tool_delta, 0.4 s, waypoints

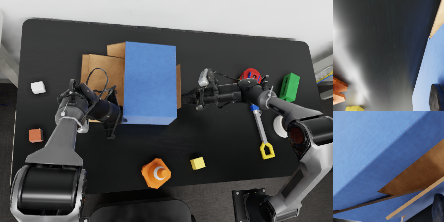R 252 777 251, -83 55 -4, 36 58 73, 0. L 56 777 170, 54 84 -1, 1 0 100, 3. Camera 850, 24 94 25, 97 -25 0

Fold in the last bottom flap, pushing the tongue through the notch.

R510487517502501500500 L493501503499500503497
